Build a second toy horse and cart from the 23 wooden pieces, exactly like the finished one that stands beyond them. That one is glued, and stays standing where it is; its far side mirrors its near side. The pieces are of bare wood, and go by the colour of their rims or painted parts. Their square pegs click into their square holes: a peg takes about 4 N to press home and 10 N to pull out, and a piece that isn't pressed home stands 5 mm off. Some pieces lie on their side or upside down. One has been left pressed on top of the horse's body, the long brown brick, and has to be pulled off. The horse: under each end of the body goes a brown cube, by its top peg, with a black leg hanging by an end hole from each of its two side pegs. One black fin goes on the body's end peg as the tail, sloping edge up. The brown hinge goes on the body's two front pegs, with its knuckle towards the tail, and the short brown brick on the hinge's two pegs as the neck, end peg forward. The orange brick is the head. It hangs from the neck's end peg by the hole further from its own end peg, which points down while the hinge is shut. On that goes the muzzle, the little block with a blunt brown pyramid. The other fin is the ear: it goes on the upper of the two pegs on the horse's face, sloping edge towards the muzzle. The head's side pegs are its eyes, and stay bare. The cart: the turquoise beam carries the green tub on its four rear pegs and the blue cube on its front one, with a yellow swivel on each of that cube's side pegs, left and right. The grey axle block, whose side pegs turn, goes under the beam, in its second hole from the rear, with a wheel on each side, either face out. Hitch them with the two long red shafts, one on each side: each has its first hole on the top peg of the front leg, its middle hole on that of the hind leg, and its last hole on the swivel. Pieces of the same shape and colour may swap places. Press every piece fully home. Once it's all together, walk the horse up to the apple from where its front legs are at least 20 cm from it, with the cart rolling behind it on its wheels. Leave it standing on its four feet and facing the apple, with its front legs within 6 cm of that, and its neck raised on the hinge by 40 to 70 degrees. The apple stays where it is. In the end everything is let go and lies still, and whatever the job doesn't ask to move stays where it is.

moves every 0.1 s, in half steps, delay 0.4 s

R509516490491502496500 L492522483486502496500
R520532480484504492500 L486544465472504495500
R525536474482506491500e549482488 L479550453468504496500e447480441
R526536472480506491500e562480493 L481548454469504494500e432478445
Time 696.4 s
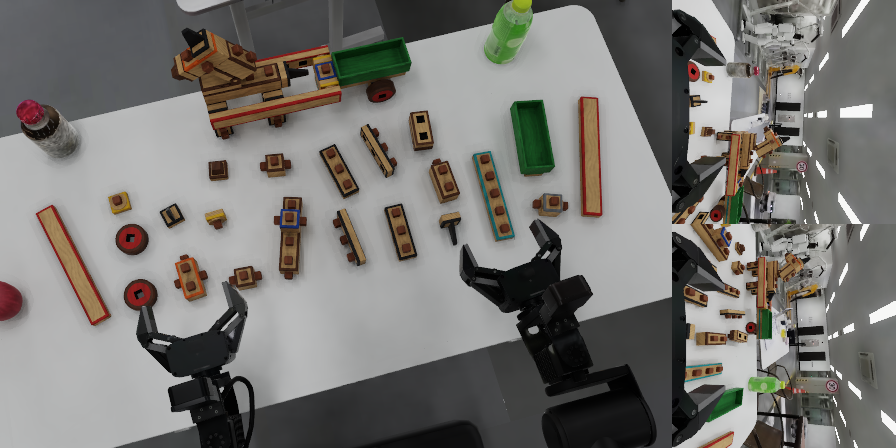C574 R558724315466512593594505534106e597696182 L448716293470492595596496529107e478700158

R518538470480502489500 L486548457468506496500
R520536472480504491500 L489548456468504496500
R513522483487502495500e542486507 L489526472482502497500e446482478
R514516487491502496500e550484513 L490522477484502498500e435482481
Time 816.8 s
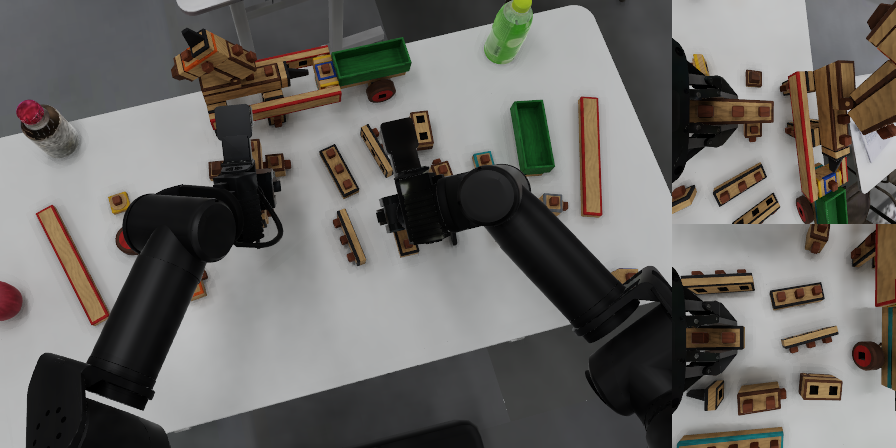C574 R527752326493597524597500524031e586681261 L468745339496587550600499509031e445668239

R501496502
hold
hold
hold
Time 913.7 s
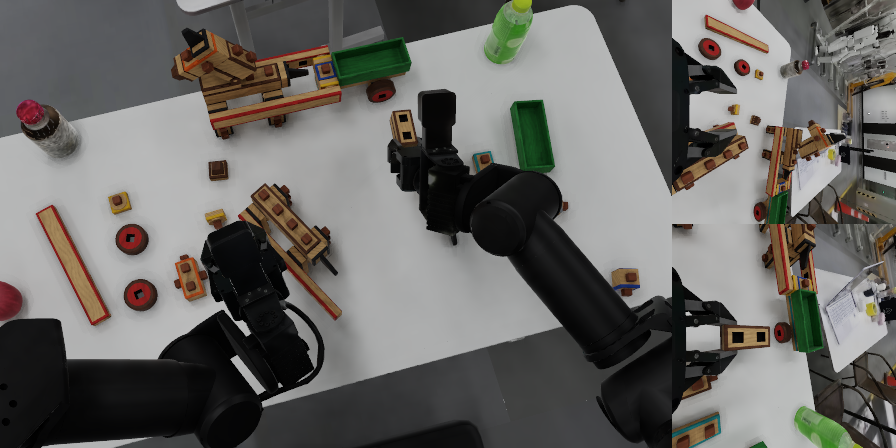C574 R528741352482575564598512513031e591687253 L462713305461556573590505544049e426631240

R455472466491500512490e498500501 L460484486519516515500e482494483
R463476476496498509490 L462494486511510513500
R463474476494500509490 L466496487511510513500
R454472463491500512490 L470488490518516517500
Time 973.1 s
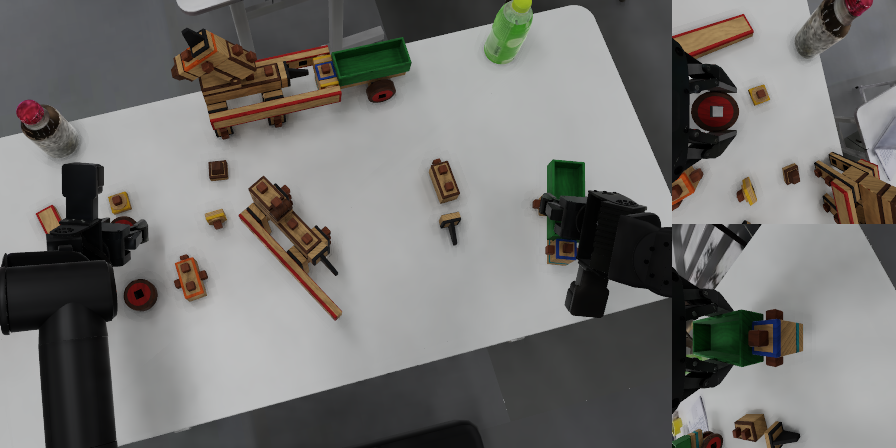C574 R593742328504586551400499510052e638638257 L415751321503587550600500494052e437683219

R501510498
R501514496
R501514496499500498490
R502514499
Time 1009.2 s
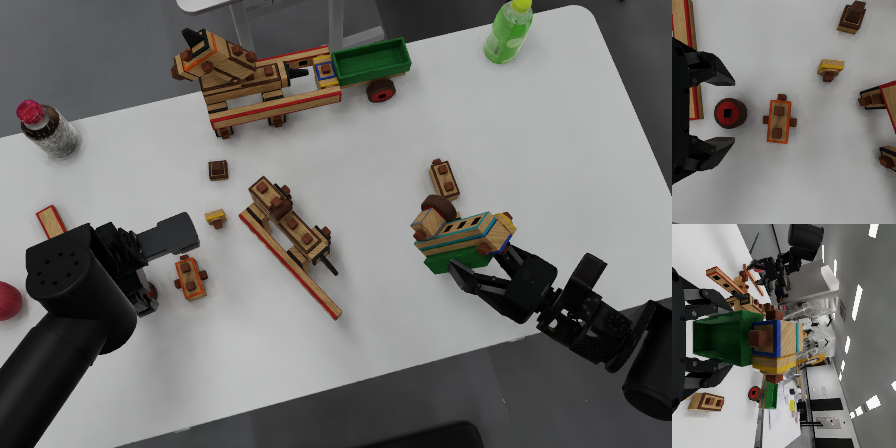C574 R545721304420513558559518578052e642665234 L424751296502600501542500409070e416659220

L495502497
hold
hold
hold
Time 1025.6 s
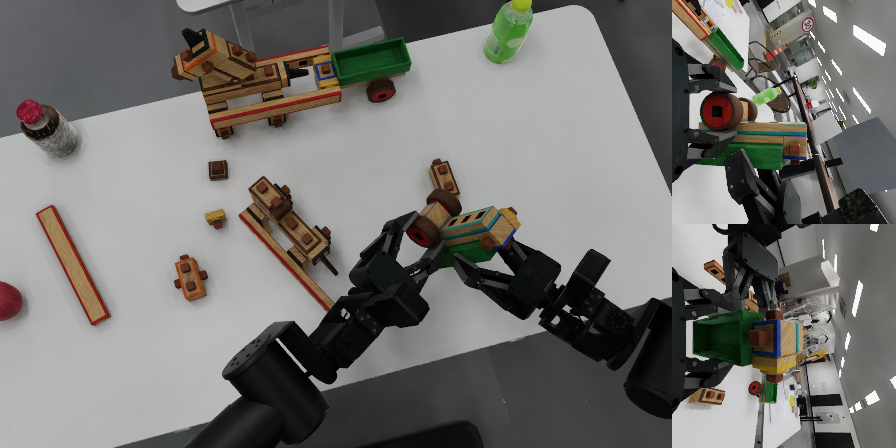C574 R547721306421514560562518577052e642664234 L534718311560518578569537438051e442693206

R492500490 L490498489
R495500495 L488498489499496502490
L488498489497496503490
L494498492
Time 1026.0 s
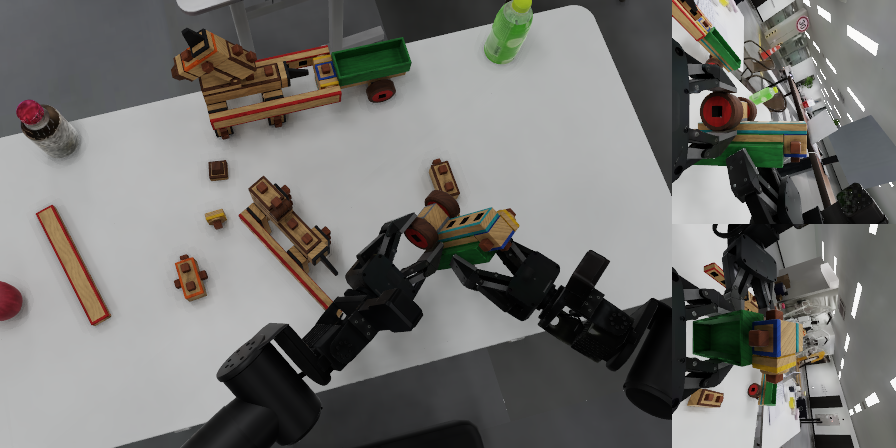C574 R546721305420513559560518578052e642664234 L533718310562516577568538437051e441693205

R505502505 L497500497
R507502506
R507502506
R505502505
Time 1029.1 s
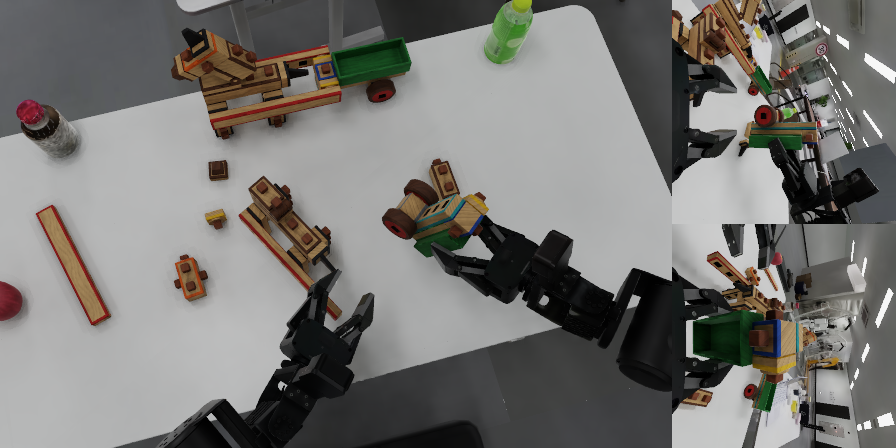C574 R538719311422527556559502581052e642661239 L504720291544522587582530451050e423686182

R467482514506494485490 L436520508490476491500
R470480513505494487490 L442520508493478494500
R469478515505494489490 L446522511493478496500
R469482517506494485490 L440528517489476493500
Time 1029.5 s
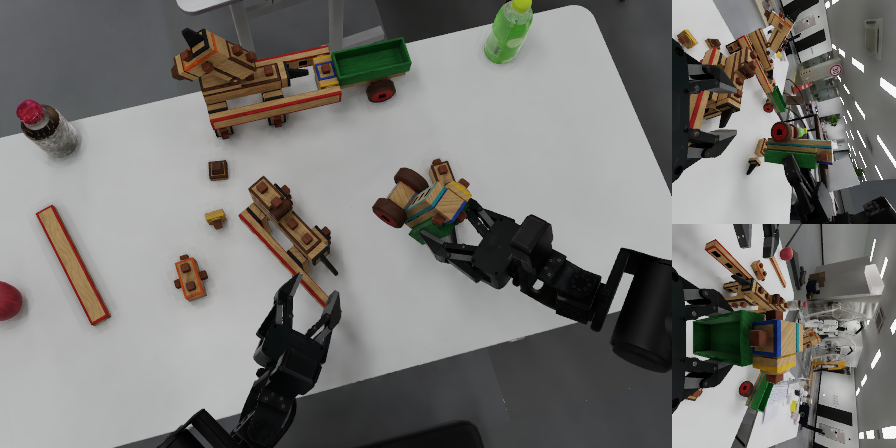C574 R535717314424533556558495581052e641659242 L493723292533525591589523462050e422685177

R471480515505494489490 L450522516491480494500
R469478515505494489490 L453526521491480494500
R469482515506494485490 L448534526490476491500
R470480513507494487490 L454530525493478494500
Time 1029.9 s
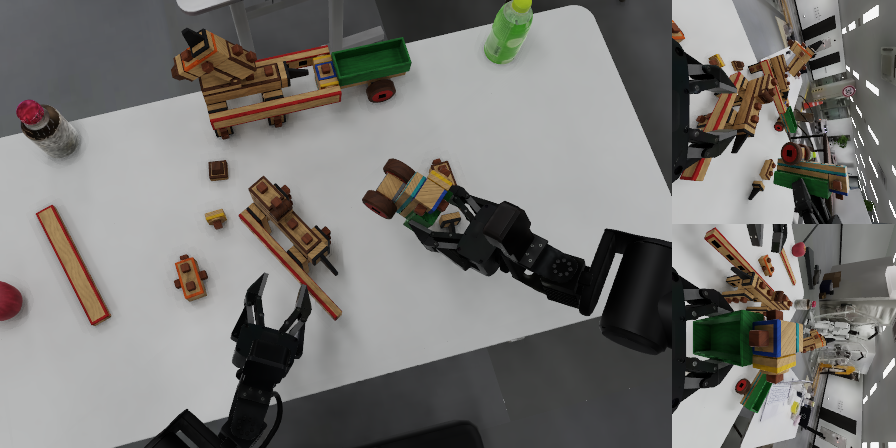C574 R531716318427541555555486582052e639659246 L481727294518530594596516476050e423685175

R472480513505494489490 L459530531493480494500
R471484515504494486490 L459538539491478494500
R470482513505494487490 L458532541493478494500e538528522
R472482513505494487490 L466534543493478494500e542530528
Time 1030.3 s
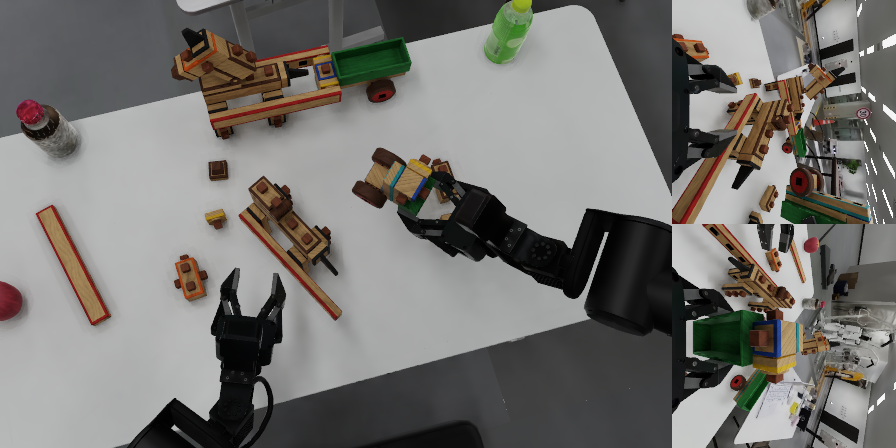C574 R527714322431547555551478583052e635659250 L471733298505535593599510491050e425687176

R472484511505494487490 L467542547491478494500
R472482513505494487490 L469540548491480494500
R480490507502496492490 L479520534497486495500
R482490506503496495490e483508510 L484516529497490497500
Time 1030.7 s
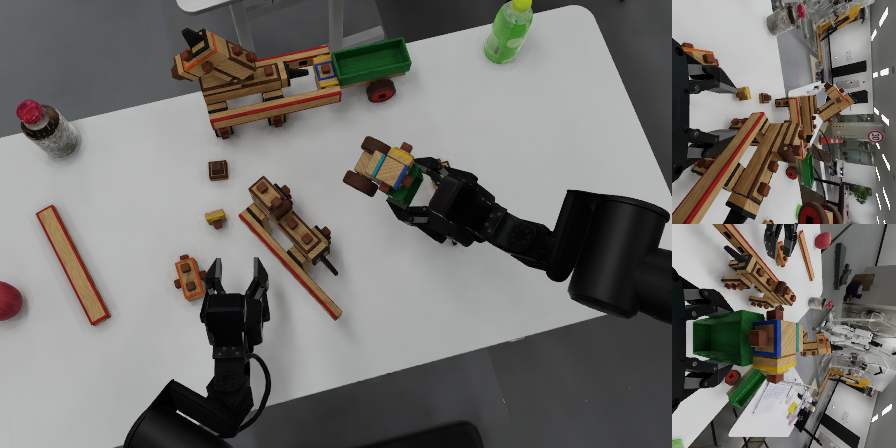C574 R524712326435552555547471583052e631659255 L463740304493541591600505506050e431692179

R486494505502496492490 L485520527497490497500
R485494502502498494490 L485516527497490497500
R487492503502498494490 L488514522497492497500
R487492503 L489510520499492498500
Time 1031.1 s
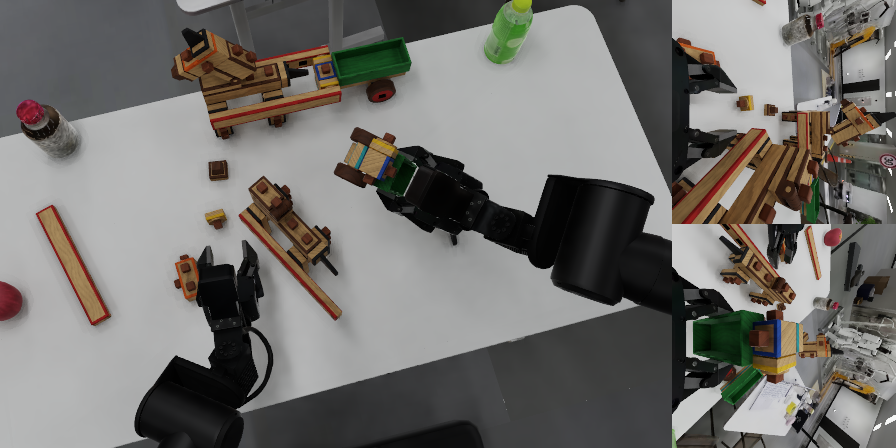C574 R520710329438556555543465583052e627659259 L458748311484546587598502517050e438696186

R487494501501496496490 L492508516499494498500
R490498499 L495508513
R490496499 L495506513500496500500
R492496500503498497490 L495506513498494499500
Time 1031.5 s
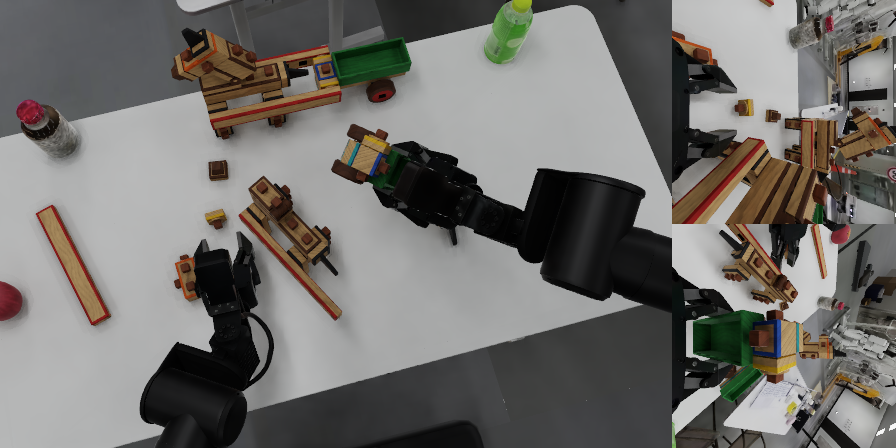C574 R519709330440558555541462583052e625660261 L455751315479549585597501524050e442697190

R492496500 L496504515
R492496498 L495502511
R493498496 L498500506
R495500495 L501496504
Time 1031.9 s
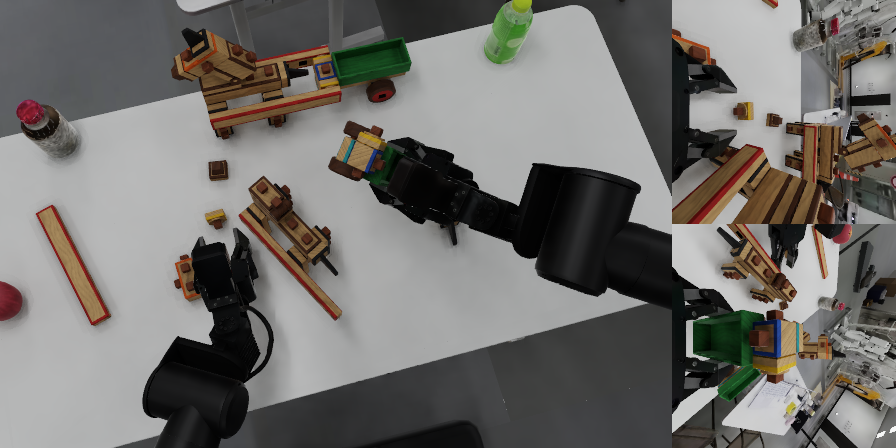C574 R518709331441559556539461583052e623660262 L453754317476550583596500527050e444697193

R495500495 L501496504
R495498497 L501496504
R495498497 L503498505
R497498497 L501498502
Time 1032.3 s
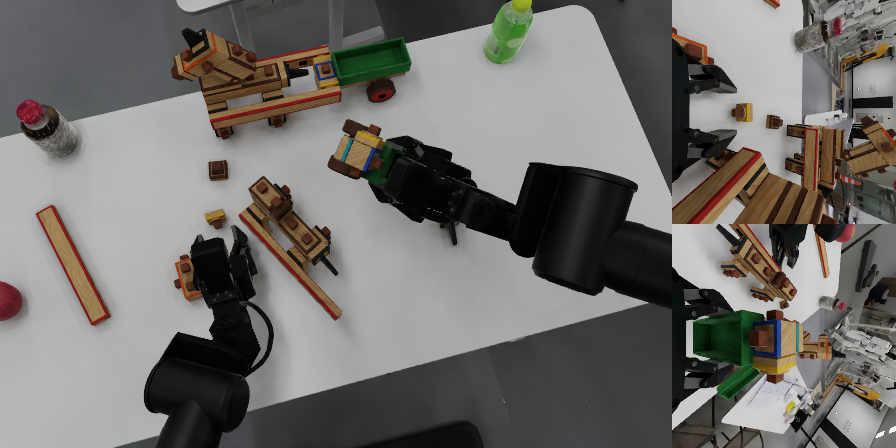C574 R517708331442559556539460583052e623660263 L452755318476551583596500528050e444697194

hold
hold
hold
hold
L495508513501498498500
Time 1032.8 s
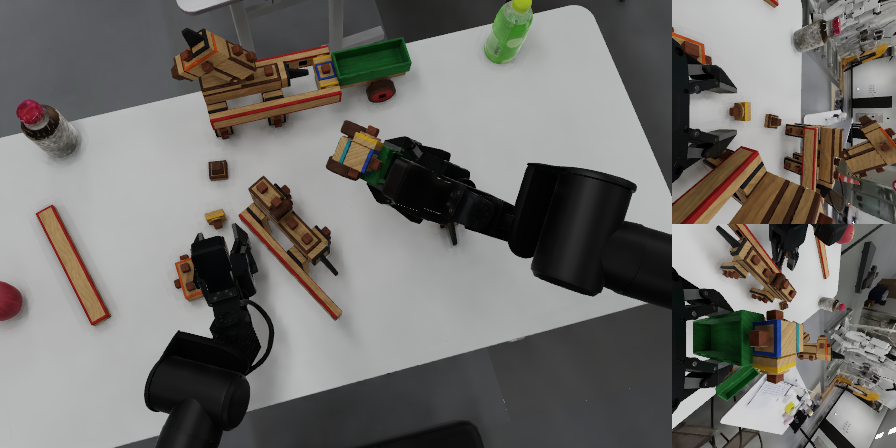C574 R517708331441559555538460583052e622660263 L453754319476550583596500528050e445697195

L492516523
L492514525
L494510521
L495508517499498502500
L498508514
L499508512
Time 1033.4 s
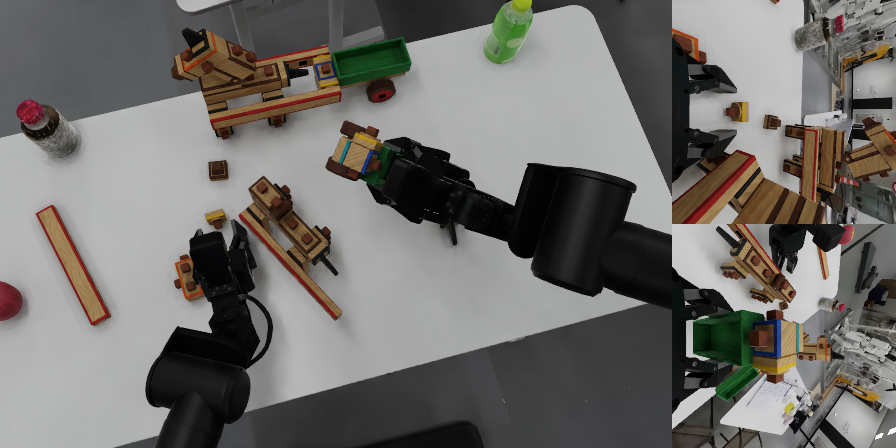C574 R517708331441559555538460583052e622660263 L451756322476550583596499529050e446697197

L499510512
L499508512
L501506511
L501502504500498500460
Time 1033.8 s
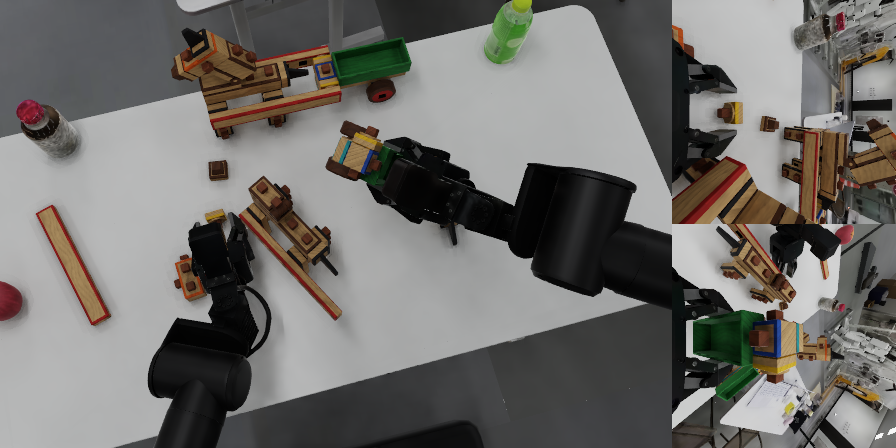C574 R517708331441559555538460583052e622660263 L450758325474550583595500530050e448697201

L502502501500498500460
L502502501501500498462e493496504
L502502501500500500470e491496504
L500502500499500502470
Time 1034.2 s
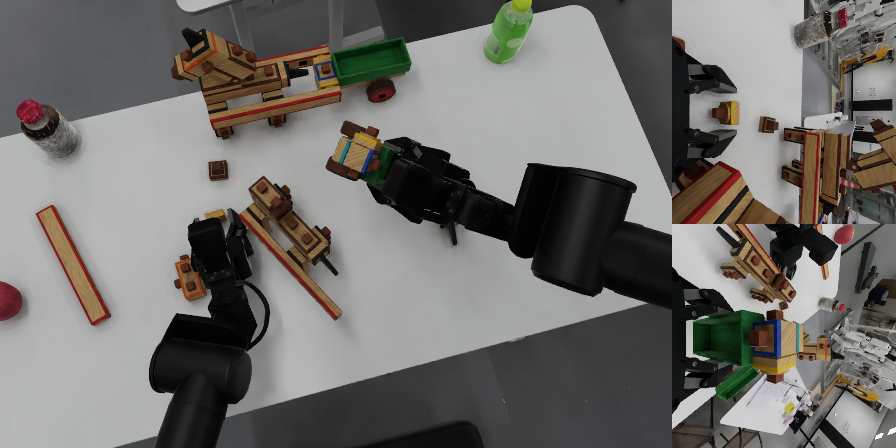C574 R517708331441559555538460583052e622660263 L450759327474550582595500530045e449697203

L502502499500500500470
hold
hold
hold
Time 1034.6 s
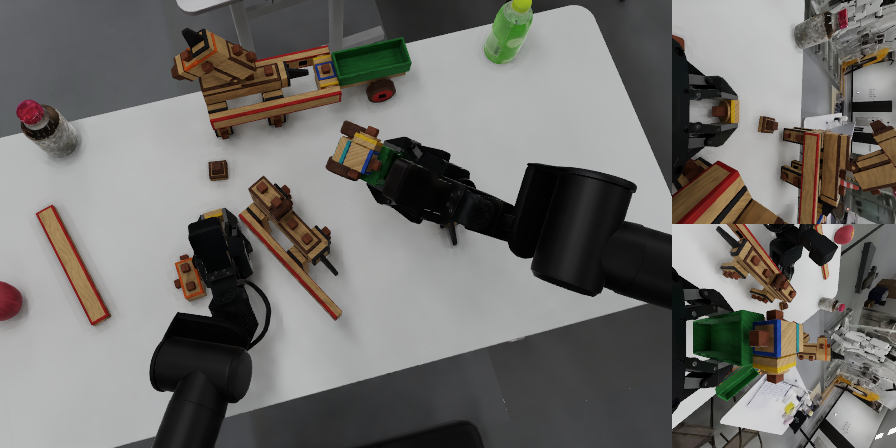C574 R517708331441559555538460583052e622660263 L450759327474550582595500531031e448696204

hold
hold
L500478500
L500456500
L502430501504504499490
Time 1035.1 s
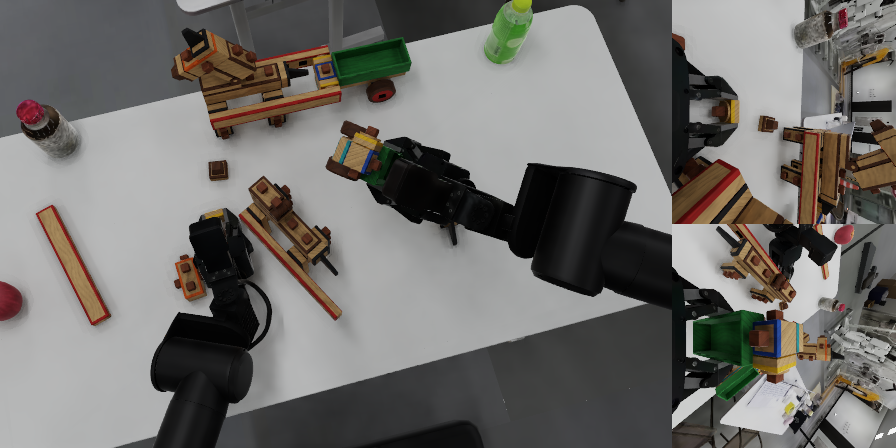C574 R517708331441559555538460583052e622660263 L450759327474550583595499531031e448696204

L503420497504506499490
L505408489507510498490
L512398487512514495490
L510394484512516495490
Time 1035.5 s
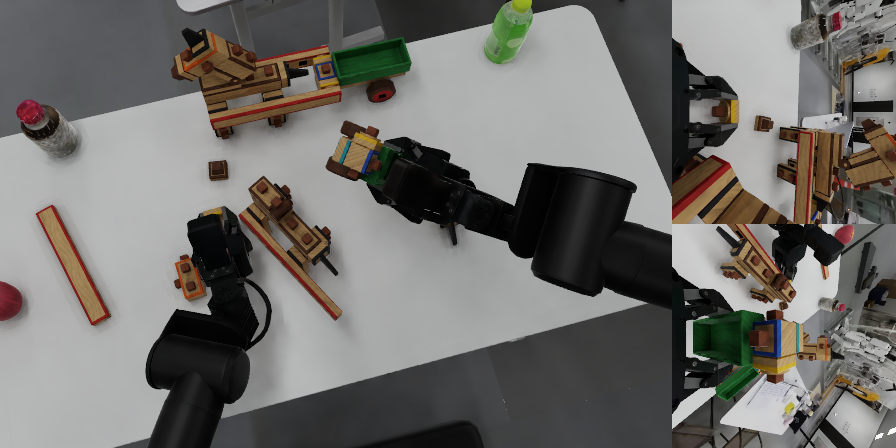C574 R517708331441559555538460583052e622660263 L450754327474551582595500530031e445696202

L513394483512516495490
L515392483514516495490
L522394481514518495490
L530396481514522495490
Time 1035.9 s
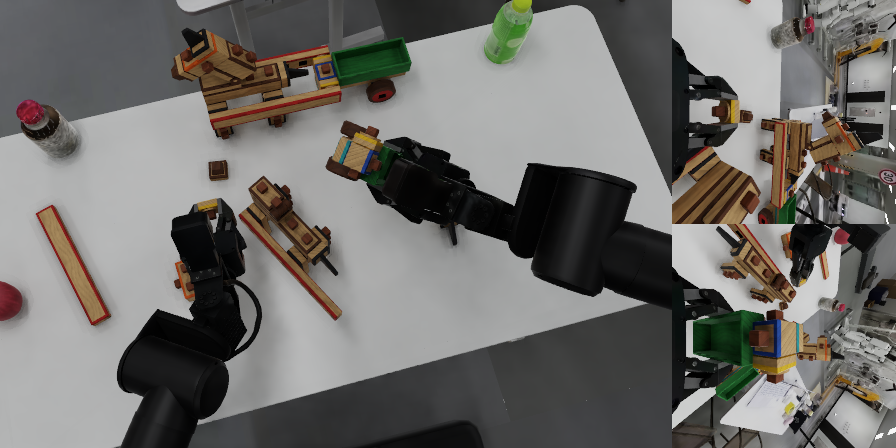C574 R517708331441559555538460583052e622660263 L452735324482547586597496522031e436693196

L536398482514522495490
L548408482516524494490e484488481
L563414481519528492490e490494483
L567442482514526493490
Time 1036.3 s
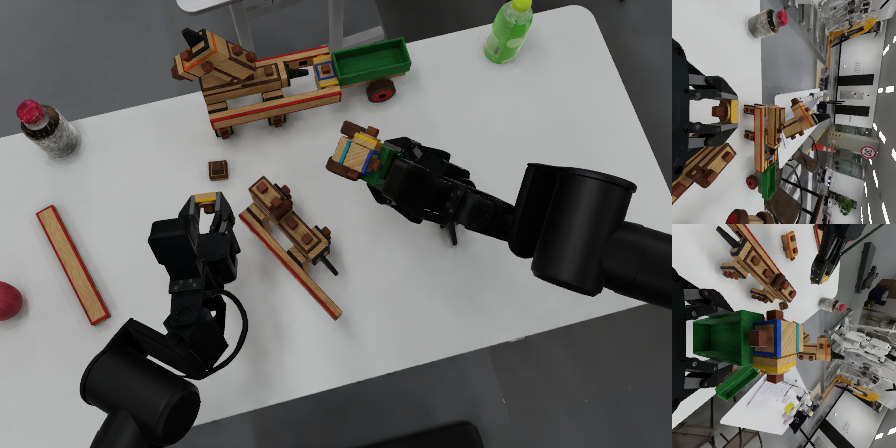C574 R517708331441559555538460583052e622660263 L457712320498539592599490507031e427688190

L566460486514524495490
L561474489511520497490
L565488490509518496490
L572498492510520494490
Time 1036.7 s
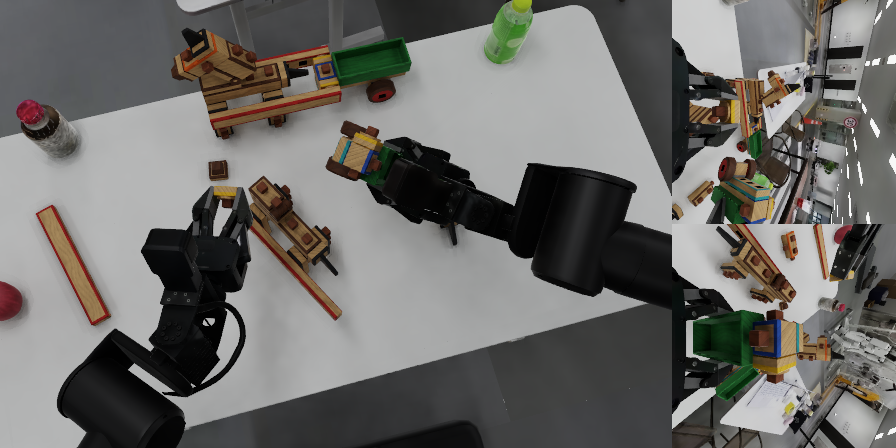C574 R517708331441559555538460583052e622660263 L468697317515529594598485489031e423685187

L572502494510520494490
L569510495509518496490
L569512497509516496490
L563514498507514496490
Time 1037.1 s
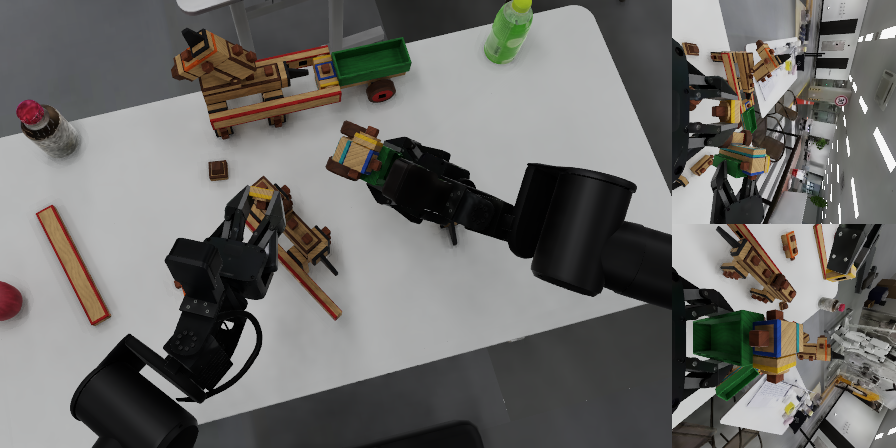C574 R517708331441559555538460583052e622660263 L483693314532520593594484471031e425686188

L533506498503508497490
L526502503502506499490
L531500506504508499490
L534500505505508497490
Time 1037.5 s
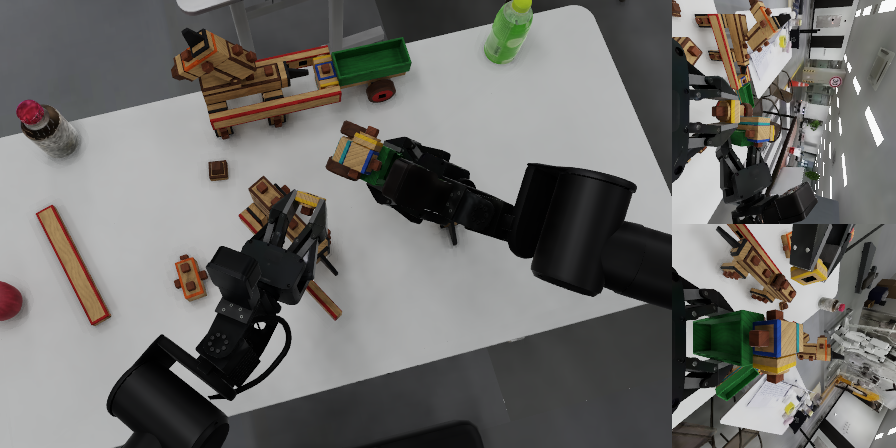C574 R517708331441559555538460583052e622660263 L495695314542514590590484460031e428689189

L526500505504506499490
L516498502
L511492507e513508505
L507490512e514508508
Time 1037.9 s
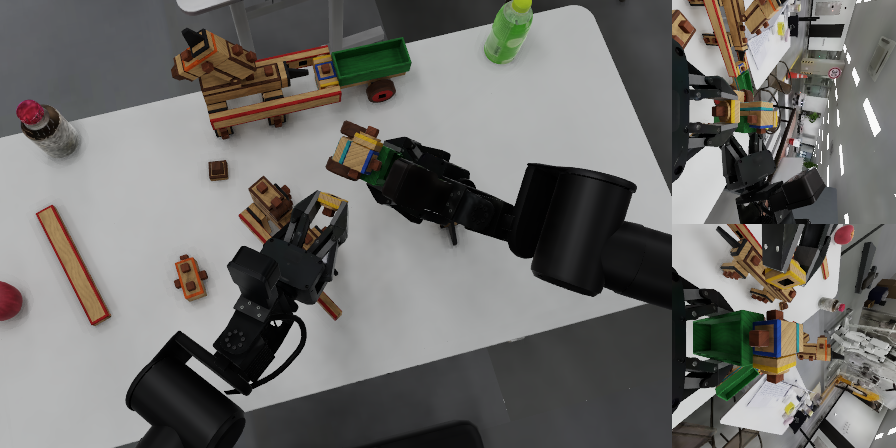C574 R517708331441559555538460583052e622660263 L501696314547512587588483455031e431691191

L507490514
L505490514
L505486514
L503490511
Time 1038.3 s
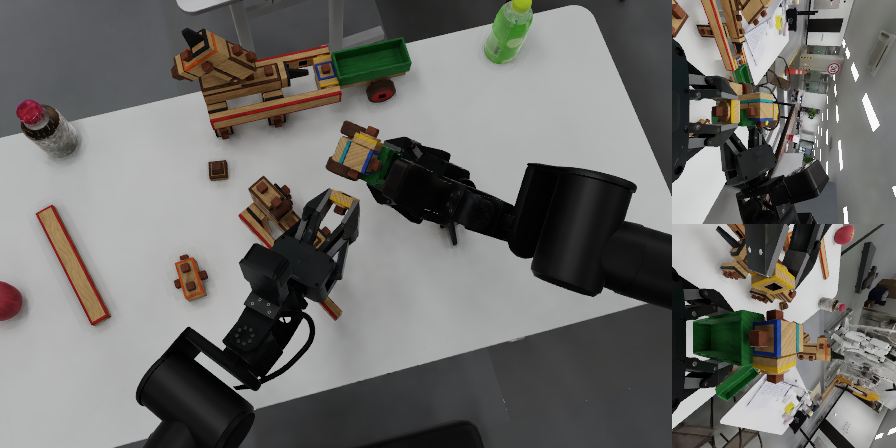C574 R517708331441559555538460583052e622660263 L504696315549511587587484453031e433692192

L502494507
L501496504
hold
hold
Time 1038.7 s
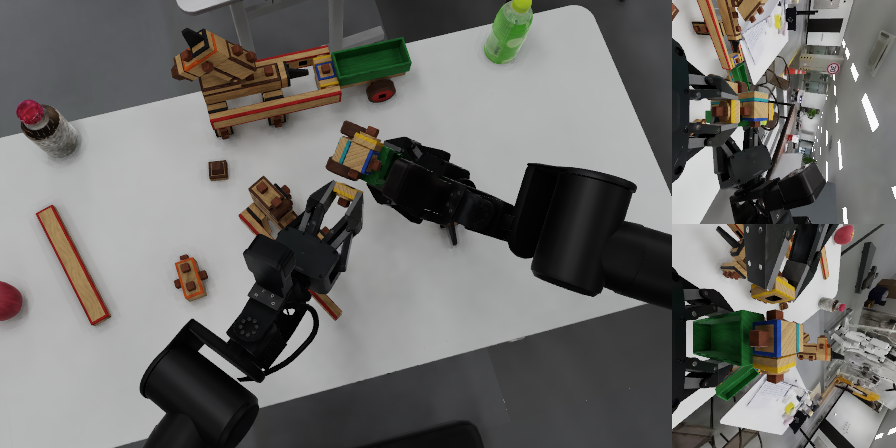C574 R517708331441559555538460583052e622660263 L506695317549511587587484453031e435693194

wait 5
L501498504
L502496509
L502496507
L503496505
L503498505
L503498505
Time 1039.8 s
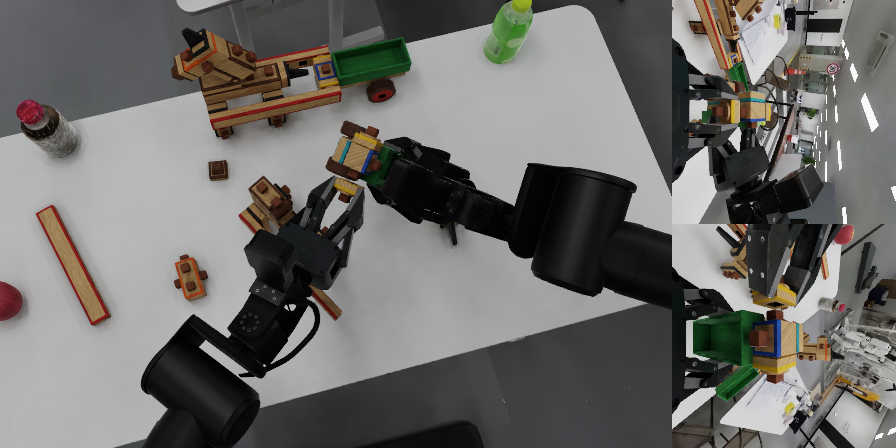C574 R517708331441559555538460583052e622660263 L506694318549511587587484453031e436693196

L501500502
L501498502
L504494509
L507492514502502501490
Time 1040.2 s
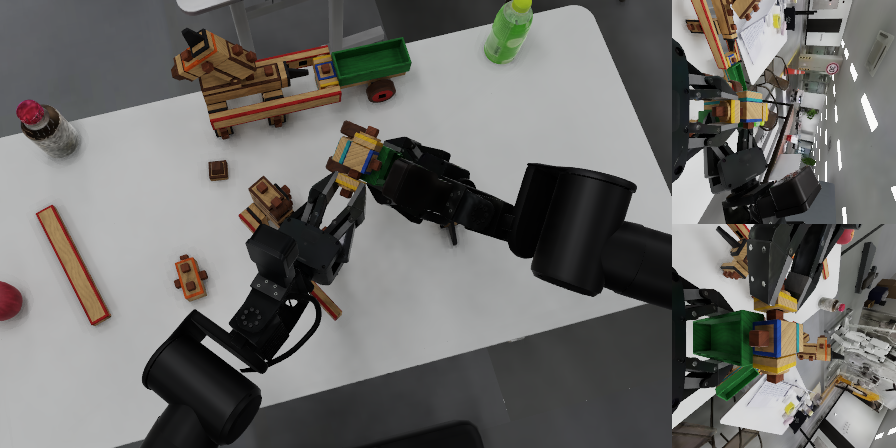C574 R517708331441559555538460583052e622660263 L506694319549511587587484453031e436693197

L506490516
L506488516502502499490
R497502497 L507488514503500495490
R497502495 L505488512504498493490
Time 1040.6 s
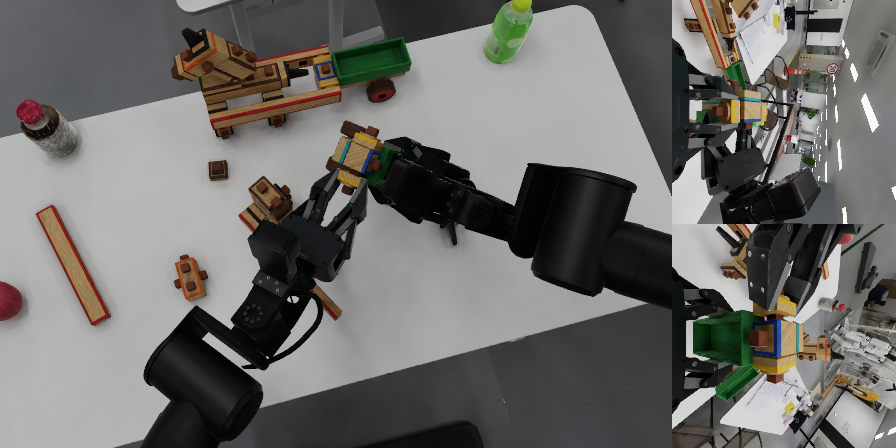C574 R517708331441559556538460583052e622660263 L507693321549511586587484453031e437693198

R494504490 L502490507506500500490
R493506488 L501492502509502506490
R491506487 L499492502501502504490
R491506487 L499492502494500500490
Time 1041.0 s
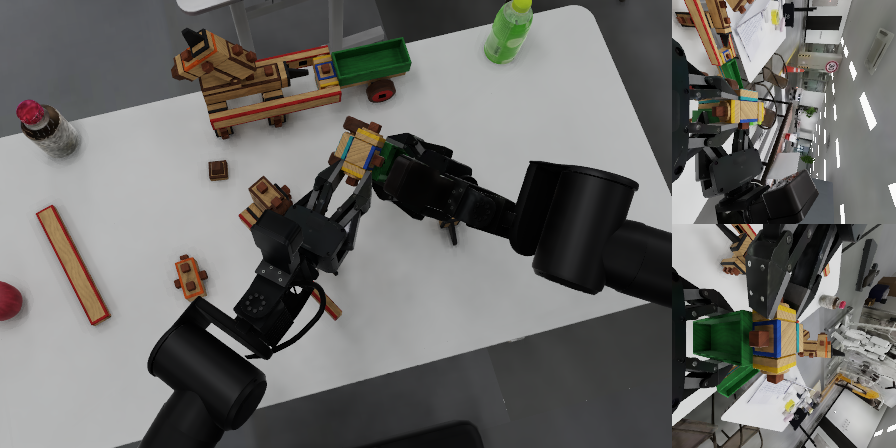C574 R518708333442558557539459582052e623659263 L508692323550509586586483452031e438693200

R491504487 L497494497
R491504485 L494498492498500499490
R491504487 L492502490
R494504492 L492506490500498500490
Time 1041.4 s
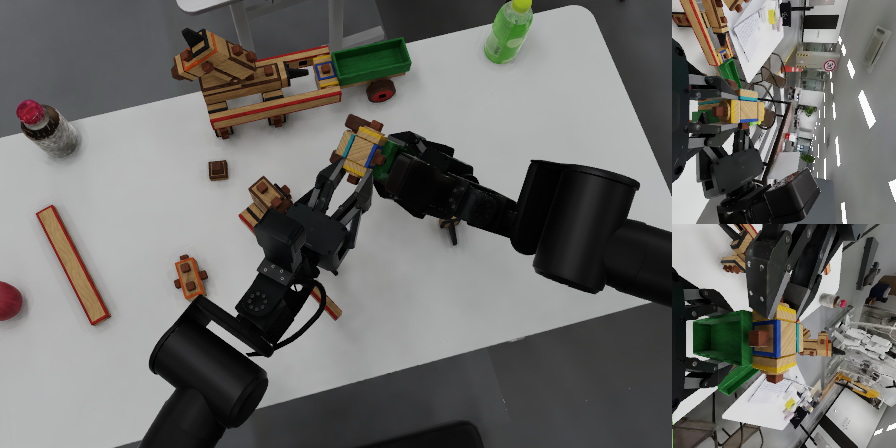C574 R518708333442558557539459582052e623659263 L509692323550510586586485451031e438693201

R497502495 L492508490
L494508490500498500490
R501498502 L496506493
R502496507 L497504497
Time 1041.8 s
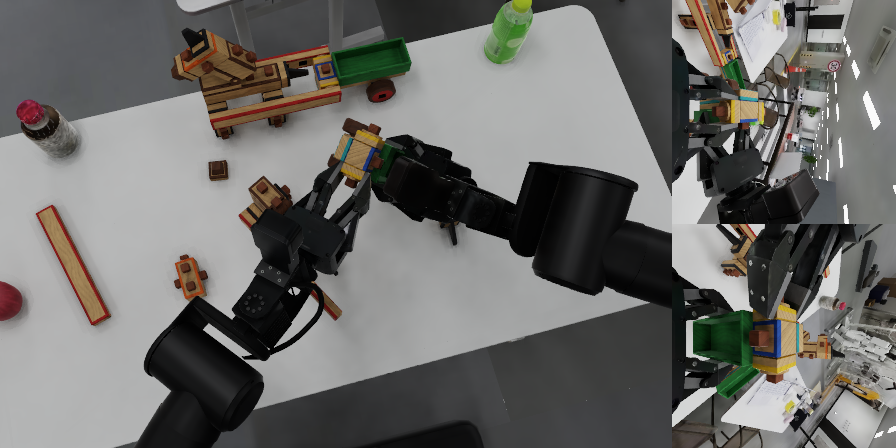C574 R517708331441559556538460583052e623660263 L508693322550511586586484452031e437692200

R502496507 L498504499
R502496507
R502496507 L498504499
R502496507 L498504499
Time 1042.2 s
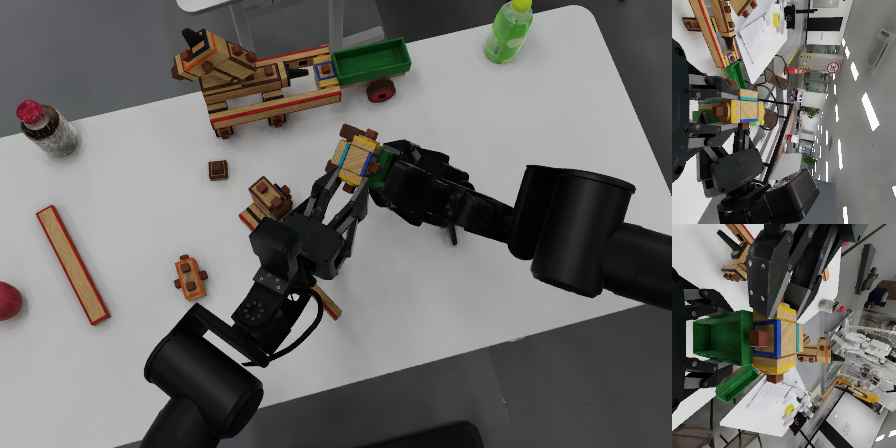C574 R516709330441559555538460584052e622660263 L507693321549511586587484453031e437693198

R503498505 L499504498
R503498505 L499504498
R503498505
R505498505
R503498505
R503498505
R503498505
R503498505
R503498505
R503498503
R503498503
R501500502 L500502500500500500519
R500500500 L500500500500500500519
L484496473500500500516
R493510486 L472486449502500499505
R493510486496496499490 L468486446
R499532479489496501490 L485490471
R505552474484496504490 L498492493
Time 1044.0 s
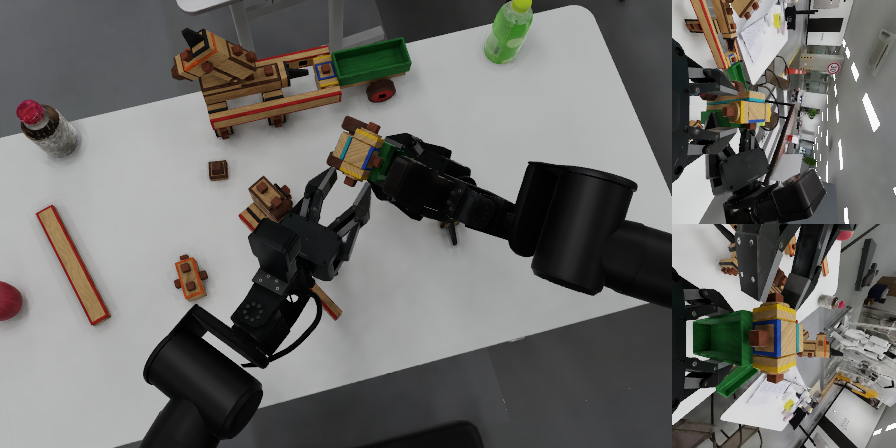C574 R517707332442558557539459582052e622660263 L506694319549512586587484453048e435692196

R515574465481496508490 L501490502
R519582459481498510490 L501490502
R522586456479498509490 L501490502
R511560464484498504490 L501490502
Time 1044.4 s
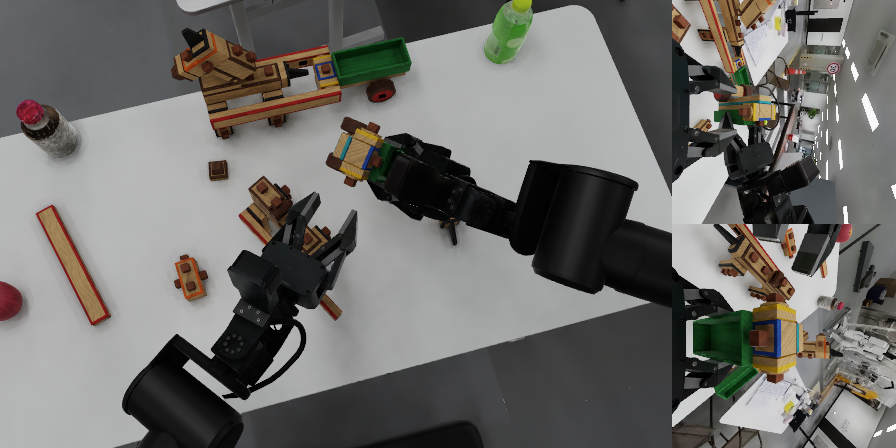C574 R517710332440559554539463584052e623660262 L502694312549511586587484453049e431691190

R516546453488502505490 L499492502
R520540437487506509490 L499494502
R530552423485508511490 L499496502
R517538442490504508490
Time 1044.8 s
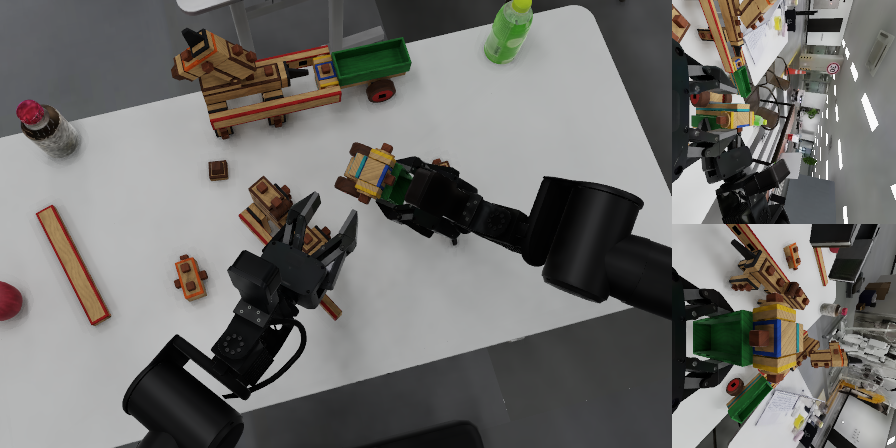C574 R522723327436560549541473587052e627663257 L502693312549511586587484453049e431691190

R518532439490506508490
R521524427491510510490
R528532414489512512490e534506447
R515528434490506508490e520508462
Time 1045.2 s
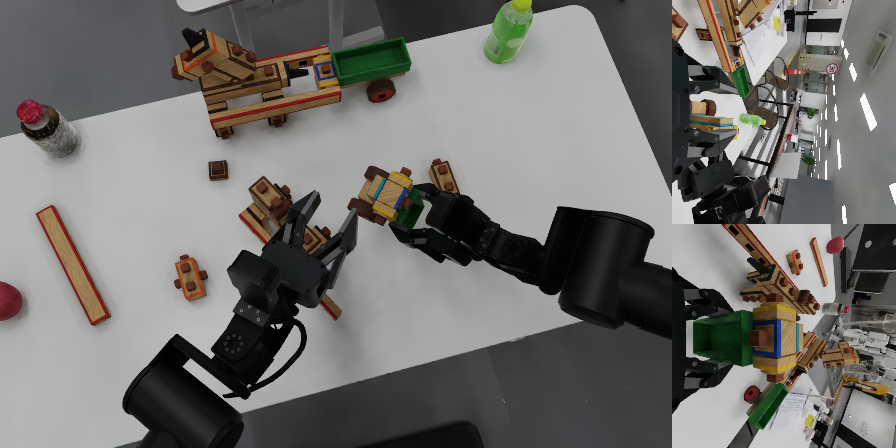C574 R527728319436558550548480585052e632664251 L502693312549510587587484453049e431691190

R517526434492506506490
R522516429493512511490
R529524412489512512490
R516524432490506508490
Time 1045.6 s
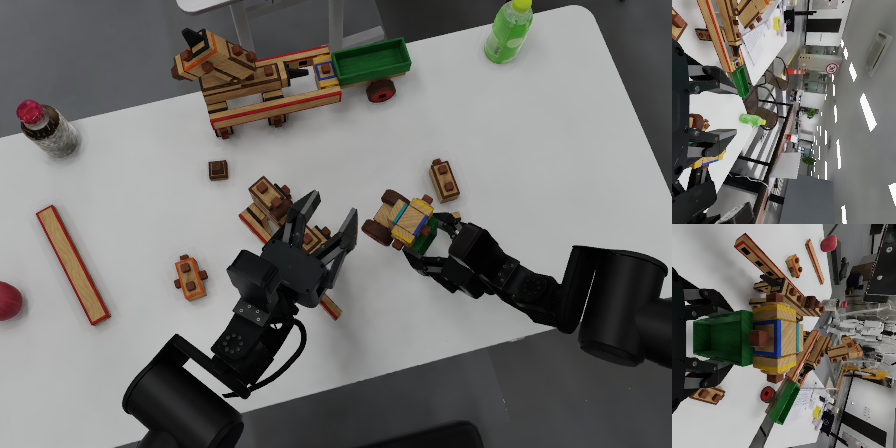C574 R532732309436556553556486581052e637664243 L502693312549510587587484453049e431691190

R515524434492508506490
R521520427493512511490
R525528413489510510490
R515524436490506506490
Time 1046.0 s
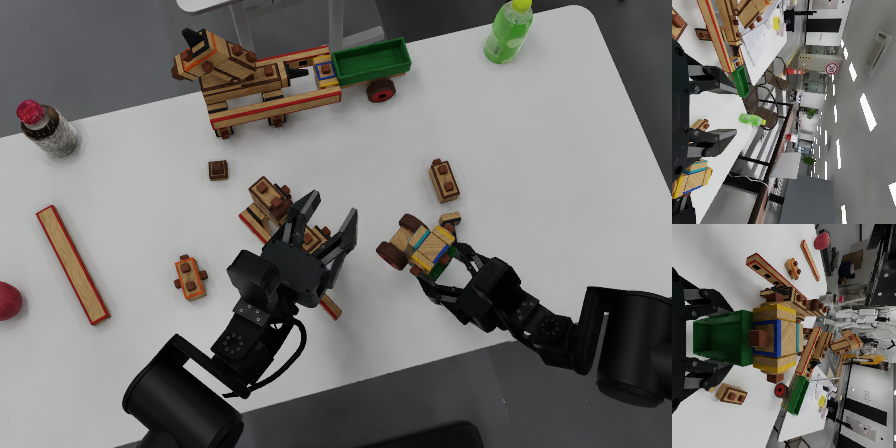C574 R537733300438552558564491576052e641662238 L502692312549510587587484453049e431691190

R506528452493502504490
R503532464495502505490
R503540464493502504490
R500532467493502504490
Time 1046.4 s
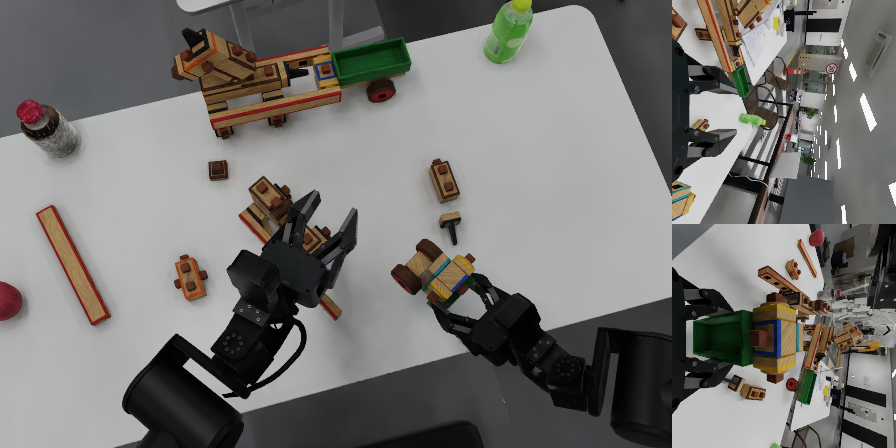C574 R543735290440550563571496570052e644662233 L502692312549510587587484453049e431691190

R497526472
R493524478
R492522481
R492520481
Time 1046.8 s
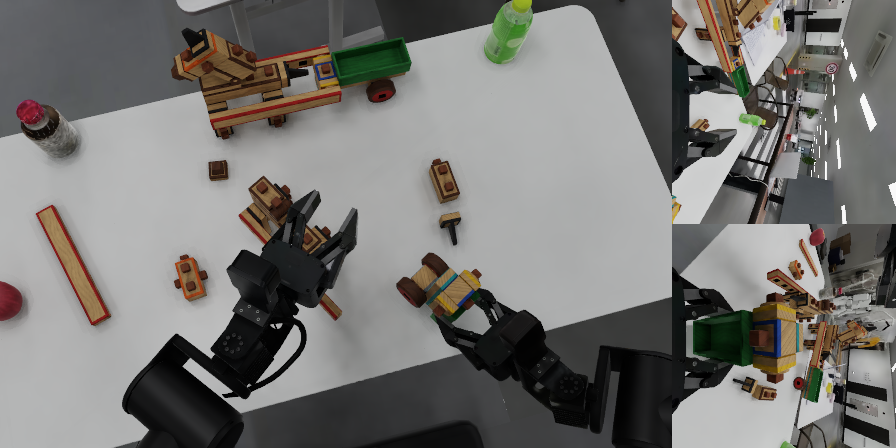C574 R545741286441549564573499568052e644664230 L502692312549510587587484453049e431691190

R492520481
R490520481
R490516481
R492510481
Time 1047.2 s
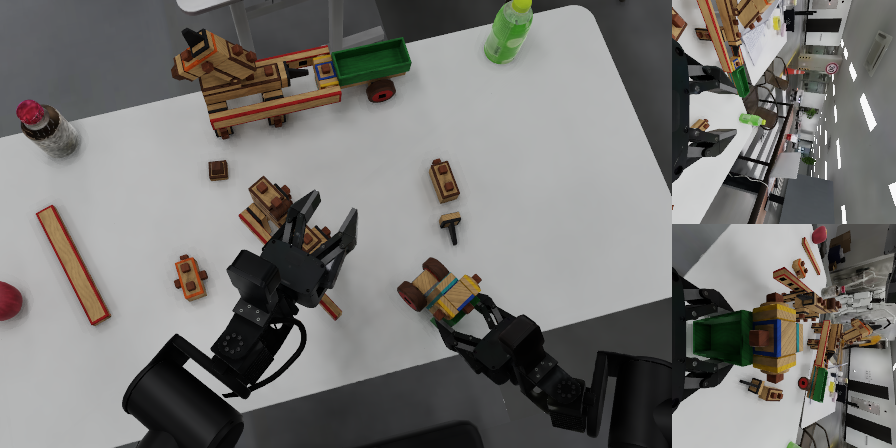C574 R545744286442550564573499568052e643666230 L502692312549510587587484453049e431691190

R492506481
R492506481
R492506481
R492506481
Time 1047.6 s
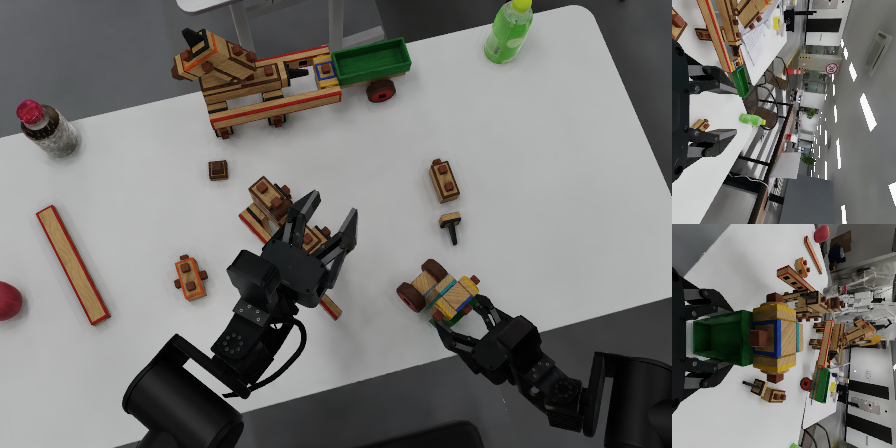C574 R545746286442550564574499568052e642667229 L502692312549510587587484453049e431691190

R493502486
R494502490
R497502495
hold
hold
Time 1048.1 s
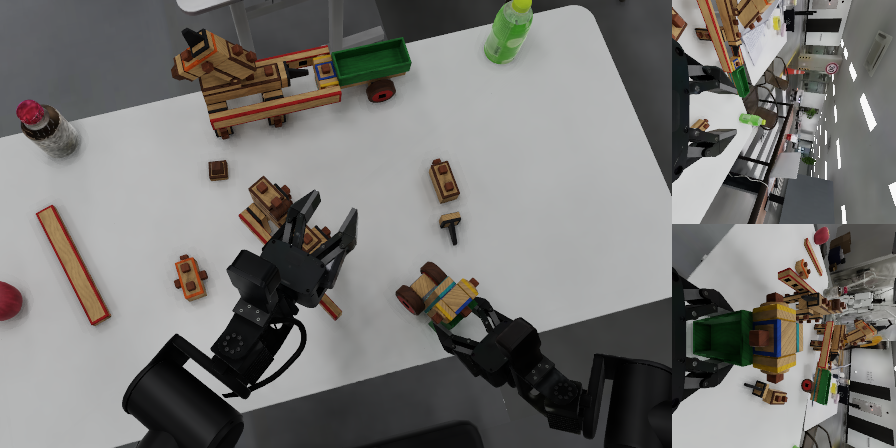C574 R545746284441550563573500568052e642667229 L502692312549510587587484453049e431691190

R501500498500500500519
R500500500500500500519
R506494491500500500517 L486516484489502487500
R514488485500500500505 L471532468480504474500
